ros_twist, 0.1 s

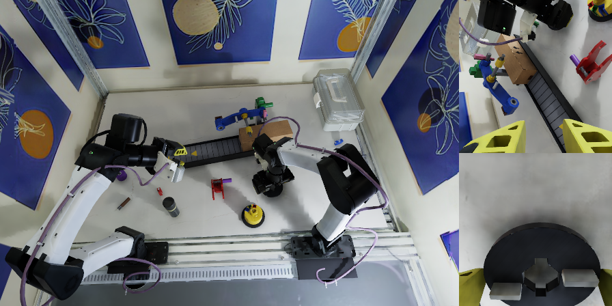R 224 -164 30, 0 0 -100, 37 -93 0, 83. L 209 124 279, 30 -71 -64, -63 35 -69, 25. Camera -196 -23 941, 53 1 -85, -3 -100 -3

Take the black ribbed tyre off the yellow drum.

right_twist: {linear: {x: 0.000, y: 0.000, z: 0.000}, angular: {x: 0.00, y: 0.00, z: 0.00}}
right_gripper: {position: 0.072}
left_twist: {linear: {x: 0.000, y: 0.000, z: 0.000}, angular: {x: 0.00, y: 0.00, z: 0.00}}
left_gripper: {position: 0.025}
